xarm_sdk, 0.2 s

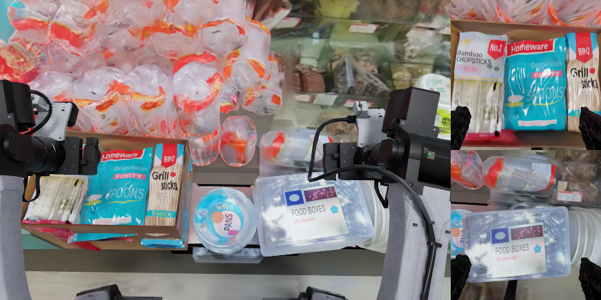R 270 -273 1040, 44 -1 -90, 2 -100 1, 94. L 274 276 1039, 45 1 -89, -1 -100 -1, 94. Camera -8 -20 1587, 48 -1 -88, 1 -100 1
right.set_servo_cartesian([270.0, -272.5, 1040.1, 179.1, -26.2, 1.3])
right.set_gripper_position(850)
left.set_servo_cartesian([274.3, 276.3, 1039.4, -179.3, -26.8, -0.7])
left.set_gripper_position(850)

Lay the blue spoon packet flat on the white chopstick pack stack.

right.set_servo_cartesian([270.0, -266.5, 1039.1, 179.5, -26.0, 1.0])
right.set_gripper_position(807)
left.set_gripper_position(808)
